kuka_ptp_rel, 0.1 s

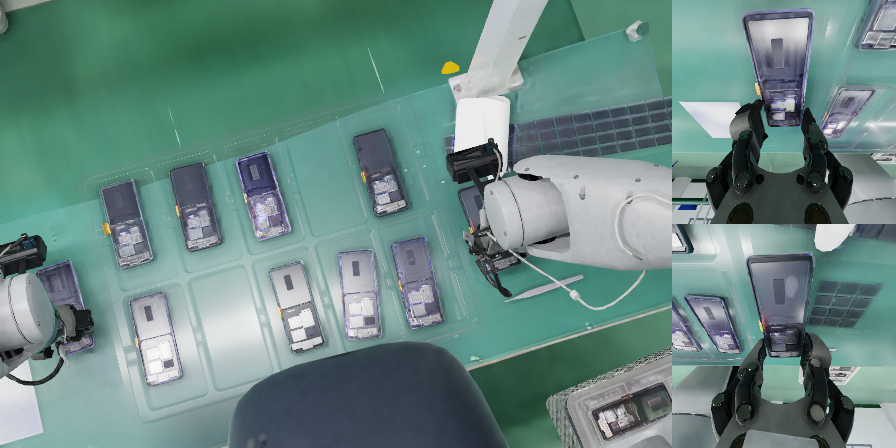R joints 41 -45 -64 -117 46 36 32, 316 -259 55, -1 0 -100, 10 -100 0, 50. L joints -44 -49 83 -111 -57 18 -22, 321 343 45, 0 0 -100, 9 -100 0, 49. Camera 180 -2 1202, 18 -4 -98, -21 -98 0

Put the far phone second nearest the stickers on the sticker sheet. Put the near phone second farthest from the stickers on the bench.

R: PTP_REL {A1 -1.65, A2 -0.16, A3 -0.04, A4 0.70, A5 -0.07, A6 -0.40, A7 -1.24}
R: GRIP(35.7)
L: PTP_REL {A1 1.51, A2 0.50, A3 -0.94, A4 0.64, A5 0.48, A6 0.28, A7 0.26}
L: GRIP(35.8)
